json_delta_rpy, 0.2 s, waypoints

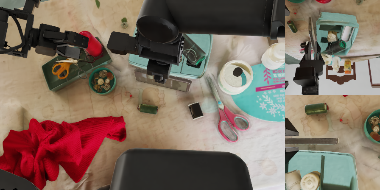R 323 61 83, -13 2 -99, 97 -18 -13, 20. L 350 245 199, -4 -87 -50, -2 -50 87, 102. Camera 138 -2 864, 15 14 -98, 8 -99 -13

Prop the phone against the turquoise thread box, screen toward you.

{"right": {"position": {"x": 11.2, "y": -0.6, "z": 3.7}, "rotation": {"roll": -1.3, "pitch": -7.7, "yaw": 0.0}, "grip": 0.20}, "left": {"position": {"x": -0.1, "y": -0.3, "z": 0.1}, "rotation": {"roll": 0.0, "pitch": 0.0, "yaw": -0.1}}}
